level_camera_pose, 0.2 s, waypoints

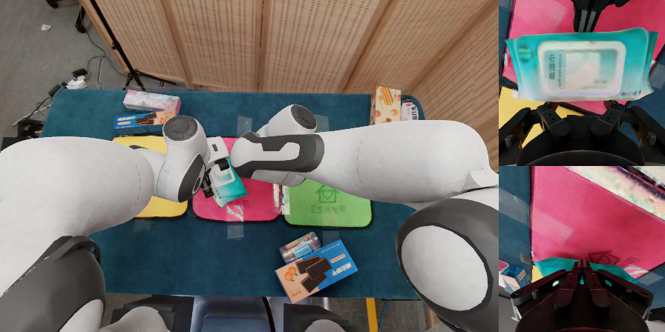R -27 798 310, -46 89 -1, 38 18 -91, 1. L -140 811 269, -1 100 -1, 39 -1 -92, 85. Camera 860, 0 93 36, 100 0 0
R493699328454589499538518409001 L465703317499600499539499408085

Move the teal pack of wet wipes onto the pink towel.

R496700327453588497539518409000 L475704319500600500539500408085
